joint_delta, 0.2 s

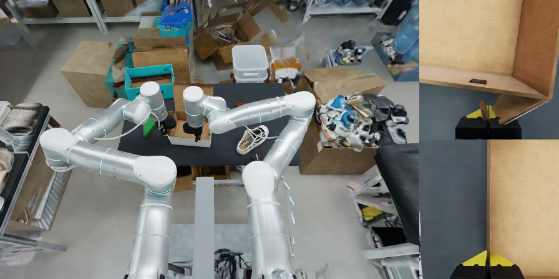R joints -18 38 6 132 -88 13 101, 619 76 92, 1 1 -100, 99 -11 1, 3. L joints 102 80 14 108 84 20 -27, 677 301 65, 0 1 -100, -100 -2 0, 0. Camera -117 -18 1266, 53 2 -85, 0 -100 -2

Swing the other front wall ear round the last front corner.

R499499496499501501500497 L497496499498498500515500
